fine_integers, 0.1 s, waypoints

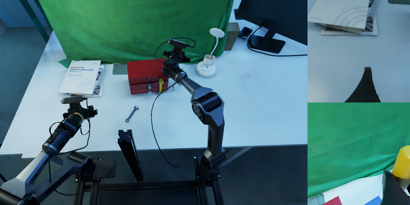R 541 -183 261, 87 -35 -36, -39 -92 -3, 21. L 233 299 190, 76 9 -65, 12 -99 -1, 60. Camera -199 -25 914, 54 -1 -84, -2 -100 0
54137,-18346,26090,23848,-5055,16521,2055,23258,29867,18966,-27969,-1581,-12981,5952

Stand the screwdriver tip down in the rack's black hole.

54274,-18107,25397,23849,-4777,16416,0,23218,29896,19203,-27899,-1518,-13048,6026
